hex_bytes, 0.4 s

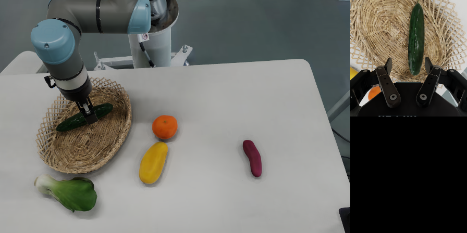R -231 768 405, 0 100 0, -47 0 88, 68. Camera 869, 1 89 45, 100 -2 0

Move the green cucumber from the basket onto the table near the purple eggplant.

80B80C818800800800380
